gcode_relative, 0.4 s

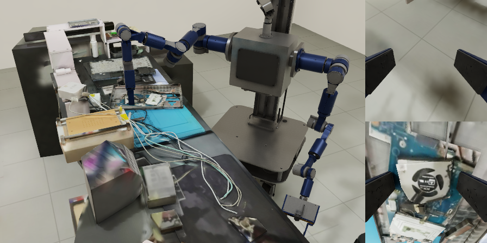R 598 -448 29, 0 0 -100, -76 -66 0, 86. L 561 387 -487, 72 1 -69, 3 -100 2, 86. Base. Head -58 29. Camera 1791 510 865, -73 -42 -54, -49 87 0

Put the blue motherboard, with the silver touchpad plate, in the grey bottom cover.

T1 G91 G1 X-0.6 Y0.1 Z21.1
